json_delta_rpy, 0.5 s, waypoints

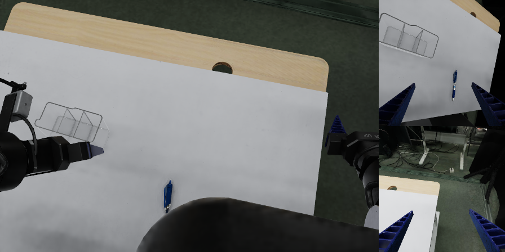R 439 -237 200, 81 9 -57, 14 -99 4, 103. L 277 265 180, 41 -35 -84, 21 -86 47, 103. Camera 115 23 969, 31 6 -95, 20 -98 0

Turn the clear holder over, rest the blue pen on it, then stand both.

{"left": {"position": {"x": 54.0, "y": 76.0, "z": -17.2}, "rotation": {"roll": -2.4, "pitch": 33.0, "yaw": 26.1}}}
